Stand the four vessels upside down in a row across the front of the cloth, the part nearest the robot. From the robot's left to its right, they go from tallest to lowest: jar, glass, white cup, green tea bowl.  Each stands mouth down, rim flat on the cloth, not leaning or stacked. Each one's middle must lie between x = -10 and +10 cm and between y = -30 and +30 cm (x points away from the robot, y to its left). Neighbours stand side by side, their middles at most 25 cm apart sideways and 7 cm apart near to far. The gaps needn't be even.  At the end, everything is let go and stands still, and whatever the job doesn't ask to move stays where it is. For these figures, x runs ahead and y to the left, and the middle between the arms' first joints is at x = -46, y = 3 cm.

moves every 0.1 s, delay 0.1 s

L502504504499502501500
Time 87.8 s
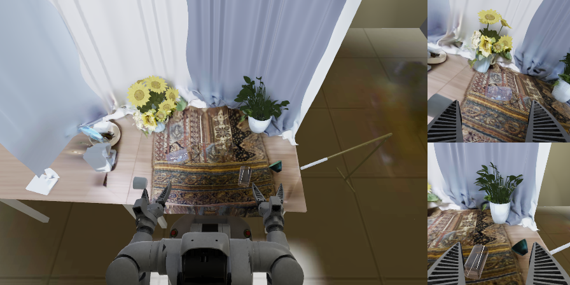C558 R565785373507536593600501492118e533747212 L435790373505537593594466508119e442746210

L503507509499503502500
L505510514497508504500e463529516
L505513516495513506500e449537526
L508512519494517508500
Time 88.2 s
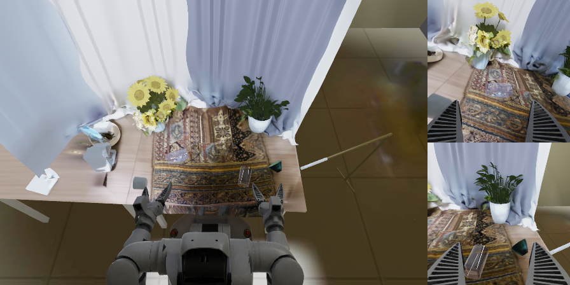C558 R565785373507536593600501492119e533747212 L435794376510541591595470503119e435753215

L508510519494518508500
L506508518494518508500
L504507517495518509500
L501507516495517510500e437506547
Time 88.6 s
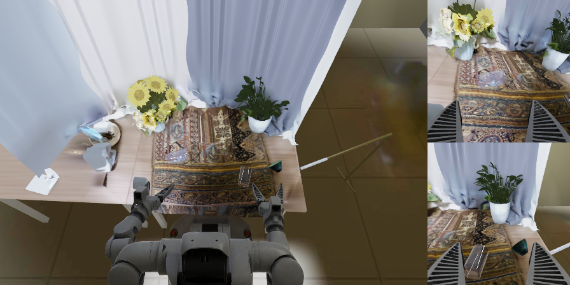C558 R565785373507536593600501492119e533747212 L437799382526551582596480482119e414766231

L500508515495517510500e435493547
L496509513495518511500
L496508512495518511500
L494508511495517511500
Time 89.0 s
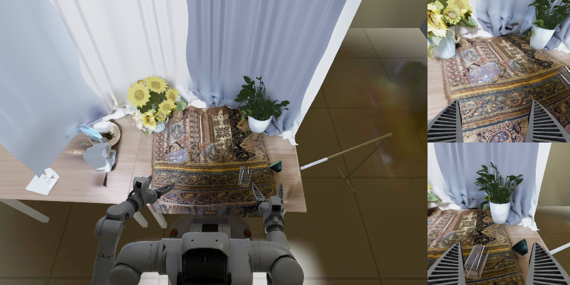C558 R565785373507536593600501492119e533747212 L437803387537561570591490460119e392763249

L494508510495517511500
L493508510495517512500e456452543
L491506511496517513500e461447543
L491506510496517513500
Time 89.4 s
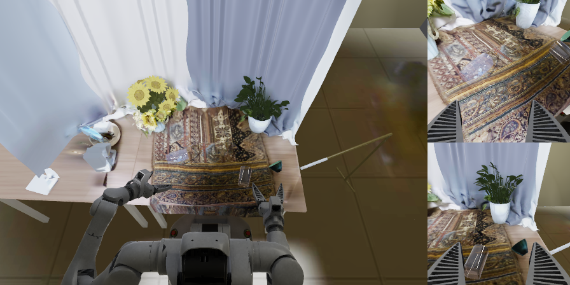C558 R565785373507536593600501492119e533747212 L435807390542572556580499440119e375749266

L491506509496516512500
L487505511496516513500
L486504510497516513500e490451540
L484502511498516514500
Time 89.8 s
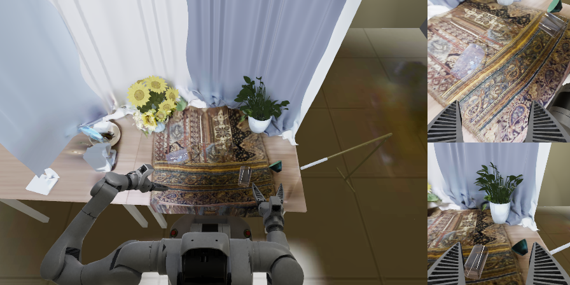C558 R565785373507536593600501492119e533747212 L433811391542581542566505425119e367733280

L484503509497516514500
L482500511497515515500e503463537
L482497513498514514500e504477534
L482487521501513513500
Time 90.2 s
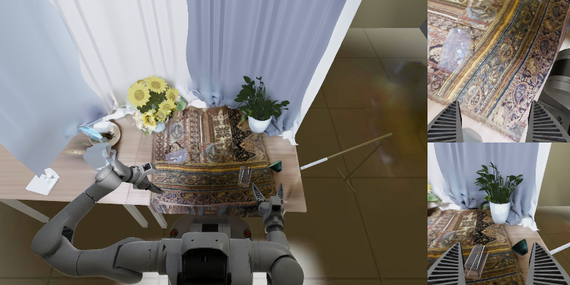C558 R565785373507536593600501492119e533747212 L427818390532592524543508410119e367716297

L481483525502513513500
L483485521501513513500
L486489517500513513500
L485492513499512513500
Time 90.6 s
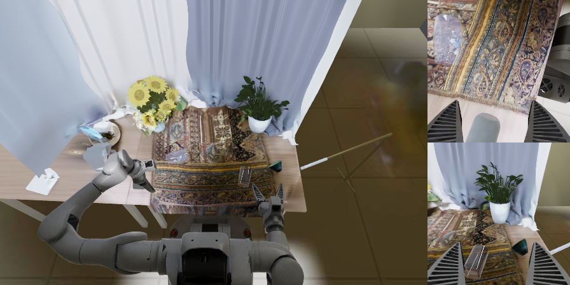C558 R565785373507536593600501492119e533747212 L418818393517597516524512404119e368716307

L486494511498511512500
L487496509499509510500
L486490513501507509500
L484492509500506509500
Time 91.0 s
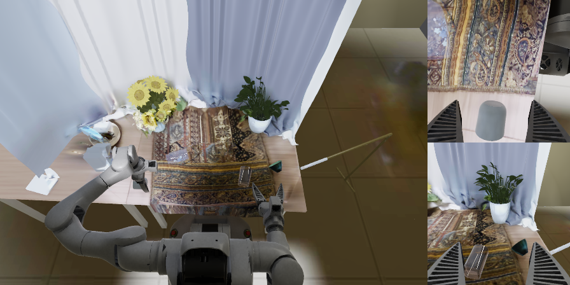C558 R565785373507536593600501492119e533747212 L412820393503600509508509401119e370716316

L484488513501505509500
L486488514501505507500
L489489514501504506500
L491492511501503505500
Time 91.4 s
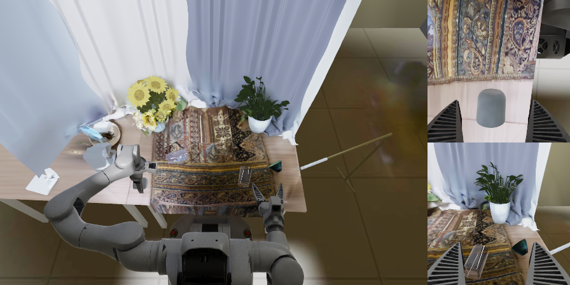C558 R565785373507536593600501492119e533747212 L406821393492600506500506400119e372709321

L495492510502502503500
L496496506
L496501502500501502500
L495503501499501503500e503493506
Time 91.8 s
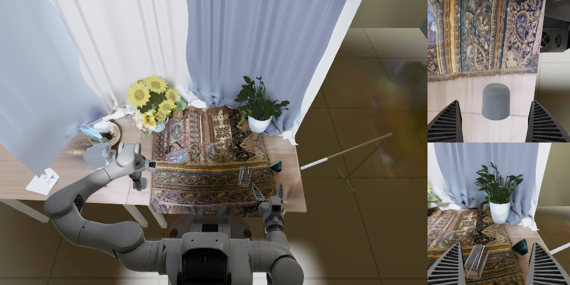C558 R565785373507536593600501492119e533747212 L404819395489599507497507400119e372707323

L496501503
L497495508502501501500
L498499502
L498502500e502492504
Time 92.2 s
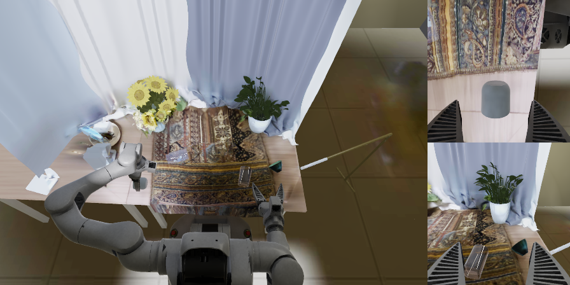C558 R565785373507536593600501492119e533747212 L403820395486599506496506400119e373705325

Le502492504
L501492510
L501496505
L501499502
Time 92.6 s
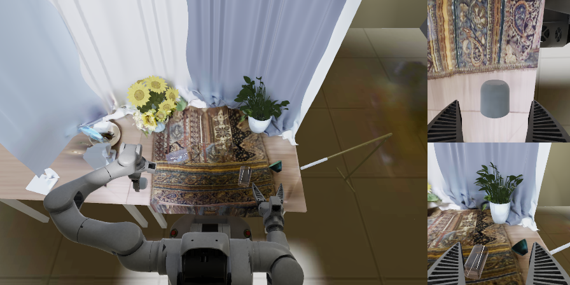C558 R565785373507536593600501492119e533747212 L402821395485599506495506400119e374703326

L501499501
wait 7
L500500501
L499501501
L497514501
L496525502e505502509
L497522498e505499510
L498512505
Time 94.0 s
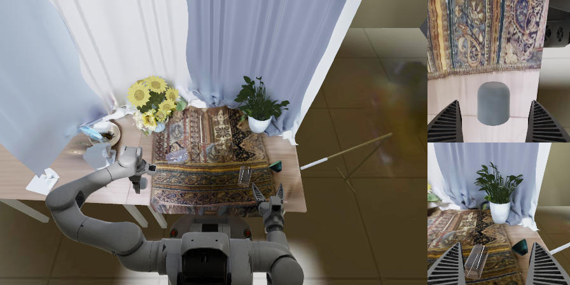C558 R565785373507536593600501492119e533747212 L401827395486599506496505400119e374704327

L498513505
L498517499499501500500
L499515498
L499513498
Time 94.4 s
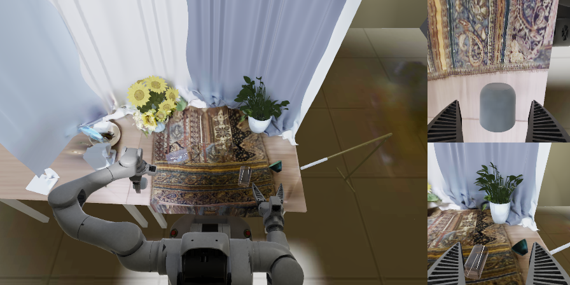C558 R565785373507536593600501492119e533747212 L400832397485599507495507400119e376705329

L499511498
L500510497e504497507
L500509497e504495507
L500501506
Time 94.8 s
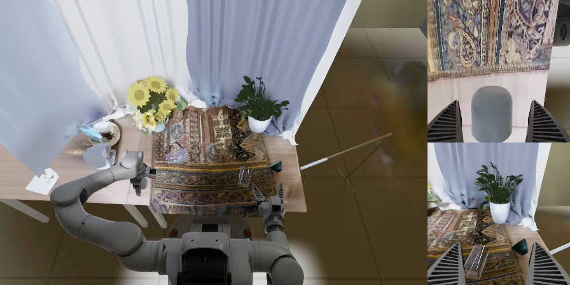C558 R565785373507536593600501492119e533747212 L400837395486599506495505400119e377706331

L500502504
L500505499
L500507498
L500506497
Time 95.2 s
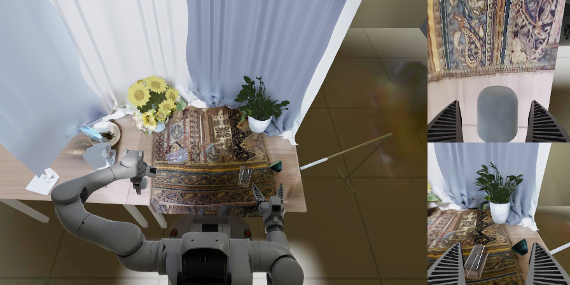C558 R565785373507536593600501492119e533747212 L400837397485599507495507400119e377705332

L500504497
L500503498e502497503
L500503498e502497503
L500498503
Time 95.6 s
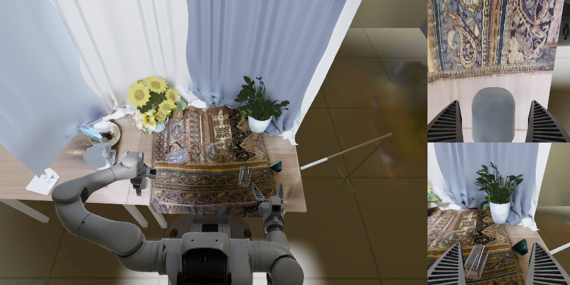C558 R565785373507536593600501492119e533747212 L400839396485599506495506400119e378705332

hold
hold
L500502498
L500502498
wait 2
L500501499499501500460
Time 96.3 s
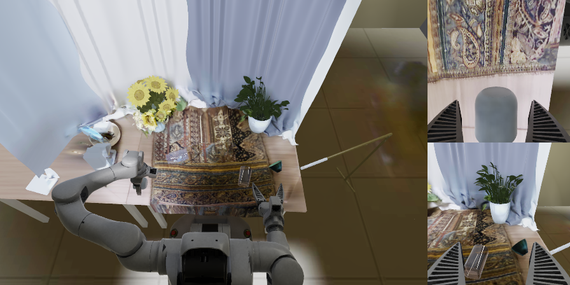C558 R565785373507536593600501492119e533747212 L400838397486599507495506400119e378704333

L500501500500501500460
L500500500500501500460
L500500500500500501460
L499500500500500501460
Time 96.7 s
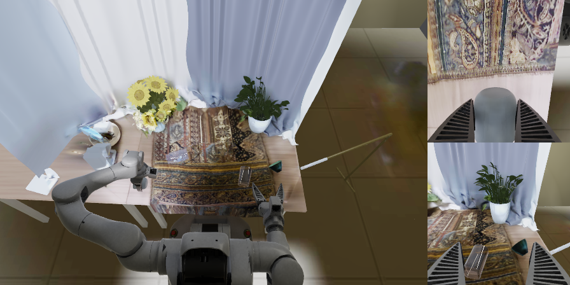C558 R565785373507536593600501492119e533747212 L400838397486599507494506400074e378704333

L499500500500500500460
L499500499500500500460
hold
hold
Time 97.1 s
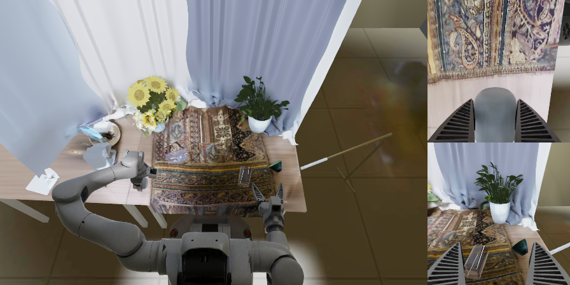C558 R565785373507536593600501492119e533747212 L400838397486599507494506400073e378704333

L499498500
L499496500
L501492501
L502489502501500499490
L503490503501500498490
L503492503
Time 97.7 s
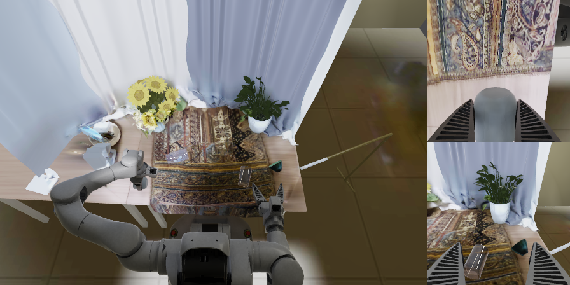C558 R565785373507536593600501492119e533747212 L401836396487599506494506400073e377703332

L503496502
L502498501
Le501495501
hold
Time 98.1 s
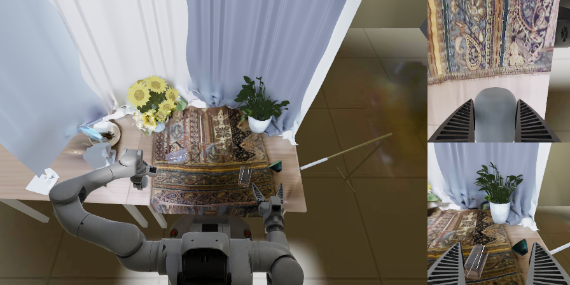C558 R565785373507536593600501492119e533747212 L402835397487599507494506400073e377703331

L501497503
L501498502
hold
hold
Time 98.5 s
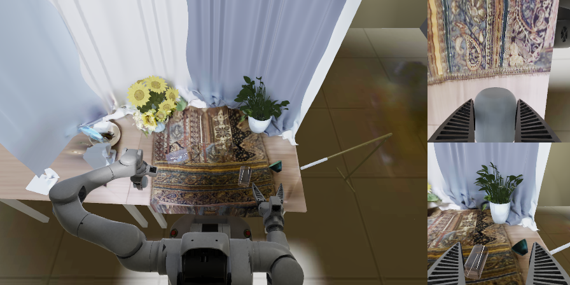C558 R565785373507536593600501492119e533747212 L402834397488599507494506400073e377702332

L505496501500500497490
L510493502501500495490
L521489505502500490490
L531487505502500485490
L522490504502500489490
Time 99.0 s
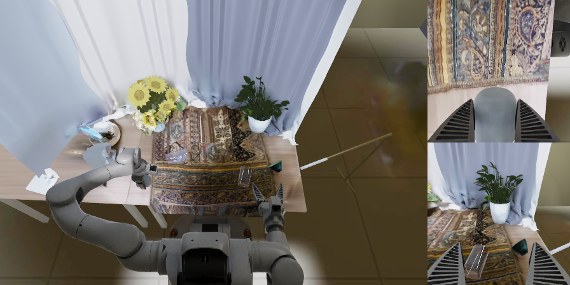C558 R565785373507536593600501492119e533747212 L409832397498600508495508400073e375701329

L521493504502499489490
L531493505502499485490
L524495504501500488490
L524497503501499489490
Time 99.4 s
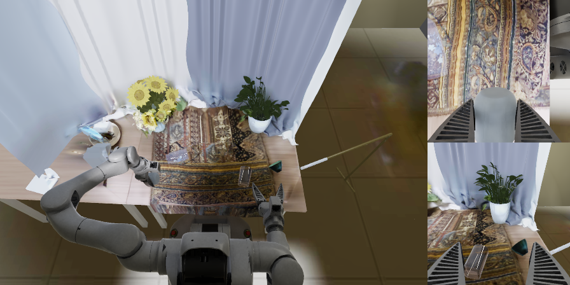C558 R565785373507536593600501492119e533747212 L419828399515598510497510401073e373701325

L532496504501499486490
L525497503501499488490
L524497503501498488490
L531496503501498486490
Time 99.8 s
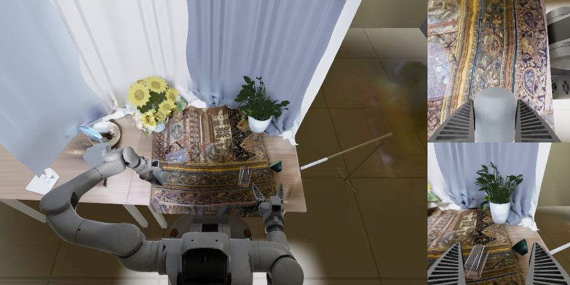C558 R565785373507536593600501492119e533747212 L430827400531594511499512401073e372702323

L525498503501499488490
L526499503501498488490
L532498503501497486490
L527499502501498488490
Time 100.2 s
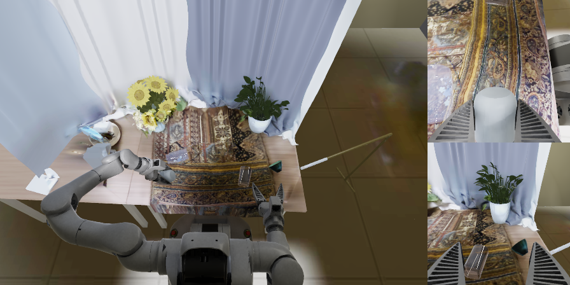C558 R565785373507536593600501492119e533747212 L444825401550586514506513401073e372704323

L528499502501498488490
L533498503501497486490
L528499501501498489490
L529500501501498489490
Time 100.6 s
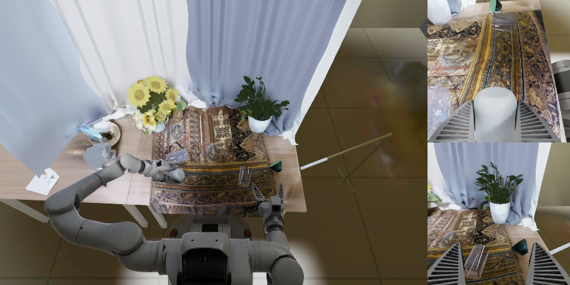C558 R565785373507536593600501492119e533747212 L455824402563576517511512401073e373707324

L535499502501497486490
L529501500500497488490
L529502499500497488490
L534501500501496486490
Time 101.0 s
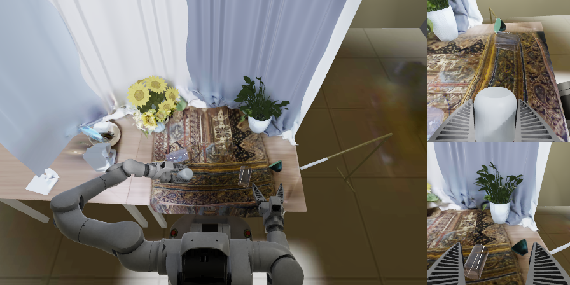C558 R565785373507536593600501492119e533747212 L468823403575563521518511402073e375713328

L531502498501497488490
L531503497500496489490
L535502500501495487490
L531503498501497488490
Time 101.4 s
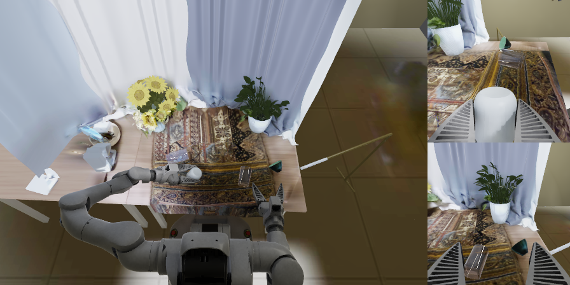C558 R565785373507536593600501492119e533747212 L481823404583549527526509404073e378720331

L532504497501496488490
L536503500501495487490
L533504497501496488490
L533505497501495488490e517537501
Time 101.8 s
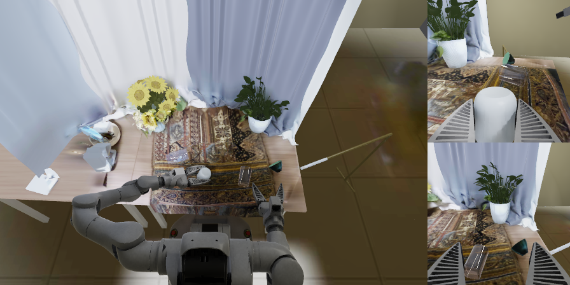C558 R565785373507536593600501492119e533747212 L494823404588533533533506406073e383732334

L534506498501494488490e520542499
L529512492500496490490
L525513493501497492490
L522509497501497493490
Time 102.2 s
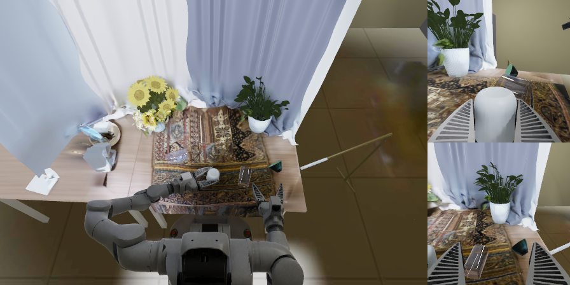C558 R565785373507536593600501492119e533747212 L505825404590519540541502409073e391745335

L520509496501498494490
L514506498501498496490
L510506499501498497490
L507506499501499497490
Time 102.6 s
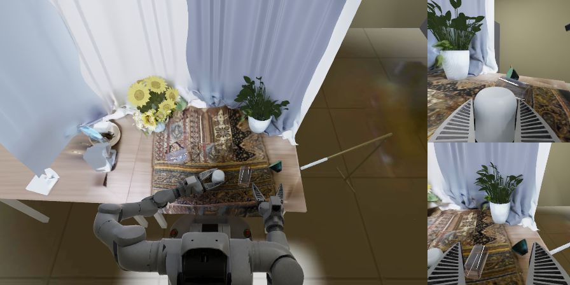C558 R565785373507536593600501492119e533747212 L511828404589512544544500410073e398753335

L507507499
L506506499500500498490
L504504500
L502504499
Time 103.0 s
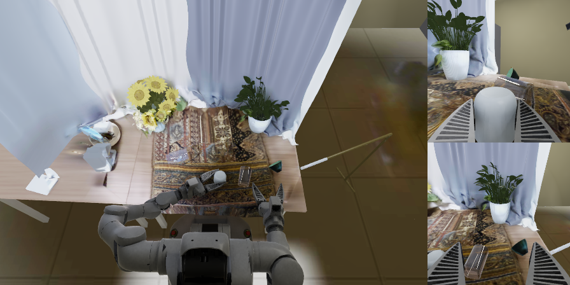C558 R565785373507536593600501492119e533747212 L513830404589510544544500410073e402758335

L502504500
L501503500
L501503500
L501502501500499499490
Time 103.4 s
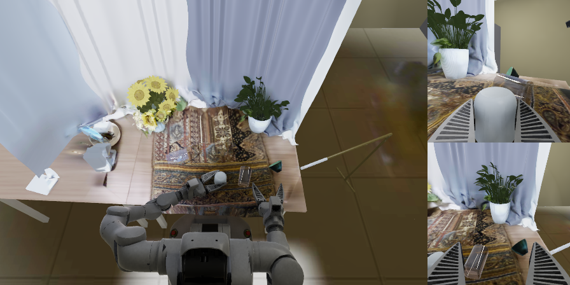C558 R565785373507536593600501492119e533747212 L514832403589510544544500410073e404759334

L501501500
hold
hold
L499499502
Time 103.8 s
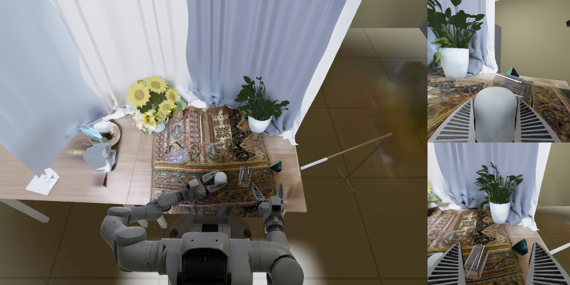C558 R565785373507536593600501492119e533747212 L514833403589509545545499411073e405760334

L499499502
hold
hold
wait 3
L500500500500500500537
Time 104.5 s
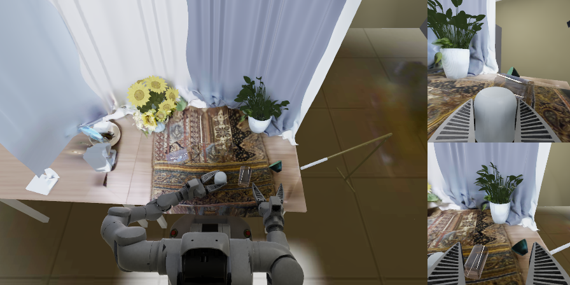C558 R565785373507536593600501492119e533747212 L514833404589509545545499411073e405760334

L500500500500500500537
L500500500500500500533
L500500500500500500508
hold
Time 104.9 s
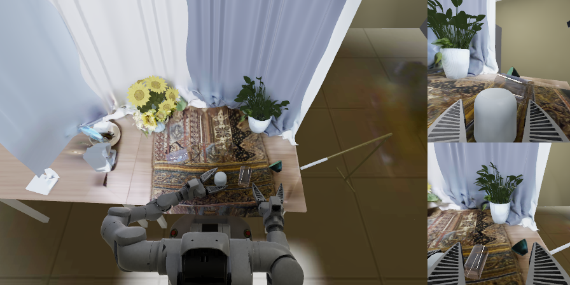C558 R565785373507536593600501492119e533747212 L514833404589509545545499411107e405760334

hold
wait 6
L497498498
L495496496
L486491493499501502500
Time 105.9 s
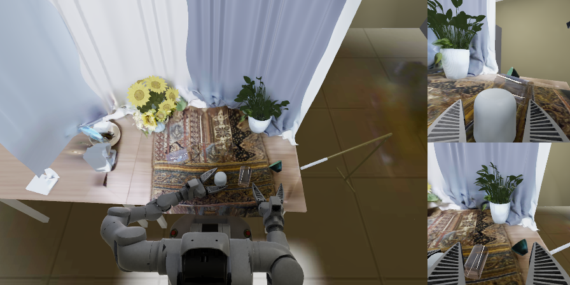C558 R565785373507536593600501492119e533747212 L513832403589509545545499411108e403759334

L478488490499502504500
L468487496497503509500
L464487501496504512500
L467486505497504511500
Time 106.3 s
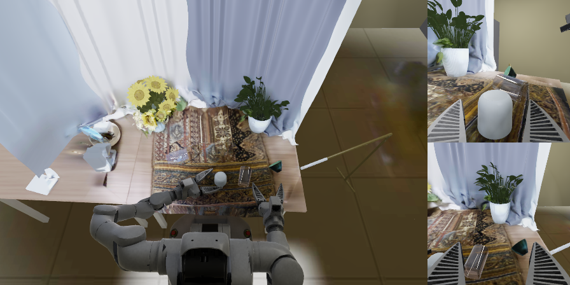C558 R565785373507536593600501492119e533747212 L505827400590516541542498409108e392749333

L467488509497504512500
L465490512495504514500e474458491
L472491513497502511500e481469491
L472494513496502513500
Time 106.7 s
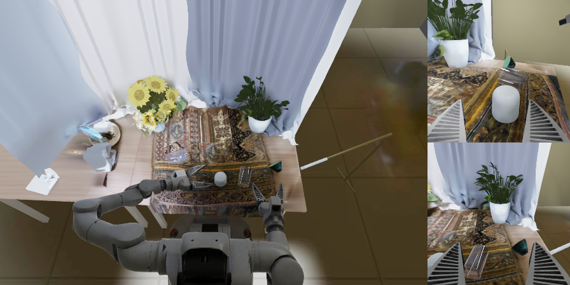C558 R565785373507536593600501492119e533747212 L493823403588533535537500407108e381733331

L469495513495504516500
L477492515498502511500
L478492517498501512500
L474495515495503516500
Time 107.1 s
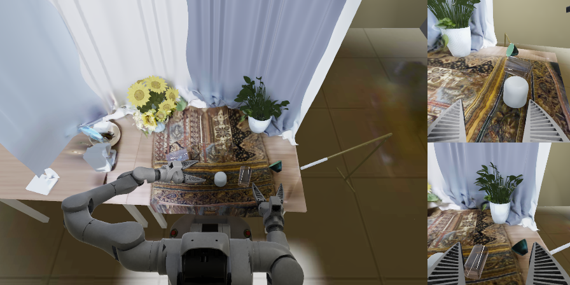C558 R565785373507536593600501492119e533747212 L484821408582549529533501406108e378722330

L469491523496503519500
L469492524496502519500
L472492523496502519500
L472493524497501520500
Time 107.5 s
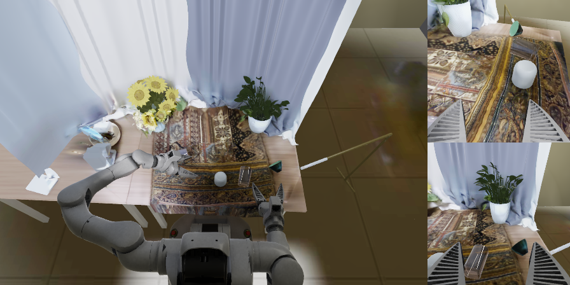C558 R565785373507536593600501492119e533747212 L474820413570567523529501404108e378713332

L473493525497500520500e515485520
L474494525497500519500e519487523
L475500521495500519500
L475498523496499520500
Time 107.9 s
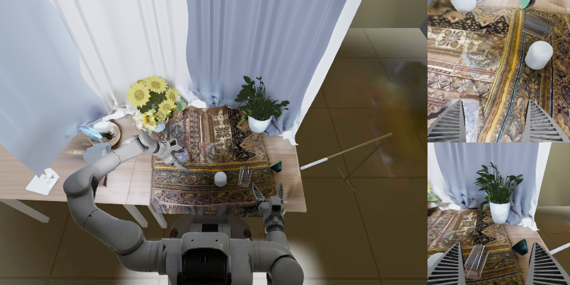C558 R565785373507536593600501492119e533747212 L462818423548586517527504404108e385705341

L478496524497499519500
L481497521497499516500
L487498517498499512500
L489500514498498510500
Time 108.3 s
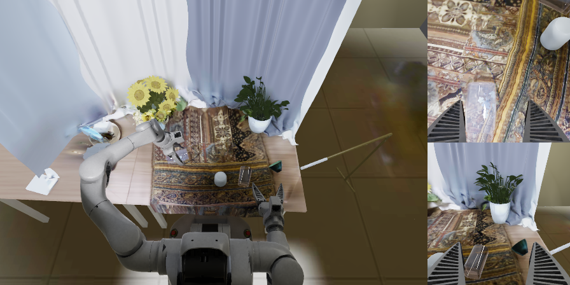C558 R565785373507536593600501492119e533747212 L454818431526596513528505404108e398700352

L489502511498498509500
L490501510499499508500
L492501509499499507500
L492501507499499506500
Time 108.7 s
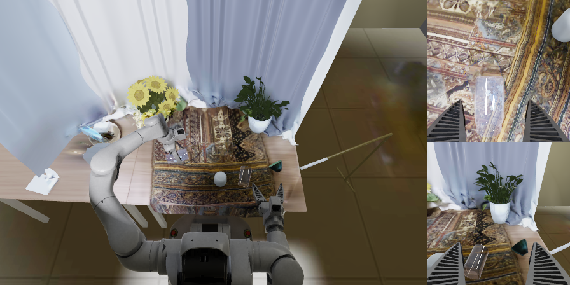C558 R565785373507536593600501492119e533747212 L451819435516598510529506404108e406699357

L494502506500499504500
L494502505500499504500
L493504505500499504500
L494504504500500503500
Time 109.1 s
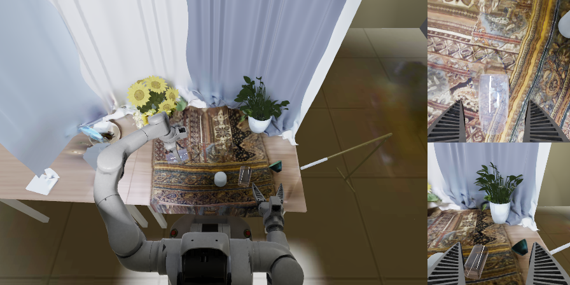C558 R565785373507536593600501492119e533747212 L450819437511599510529506405108e411699359

L495504502
L496503501
L497502501
L496501501
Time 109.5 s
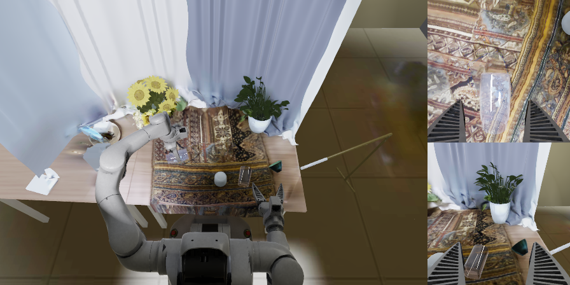C558 R565785373507536593600501492119e533747212 L449820437509599510529506405108e413699359

L496501501
L496501501
L497501501
L497501501
L496501501
L496501501
L496501501
L496501501
L496501501
L498501501
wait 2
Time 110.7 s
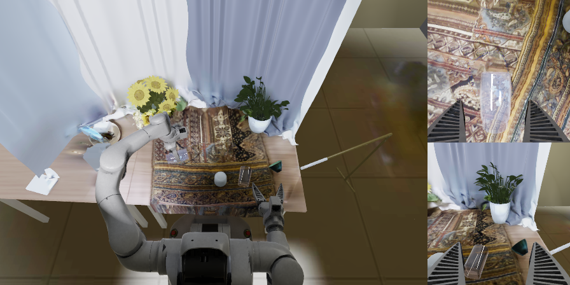C558 R565785373507536593600501492119e533747212 L449821437509599510529507405108e413700359

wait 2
L500501501
L500502501
L501514501
L501524502500501501500
L502520500
L503517500499501500500
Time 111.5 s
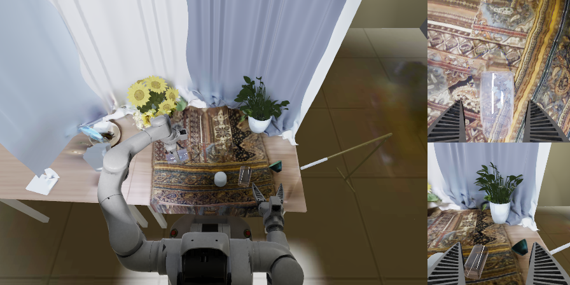C558 R565785373507536593600501492119e533747212 L448826438508599510529507404108e415703360

L502516501
L502517500499501500500
L501512499
L501510499
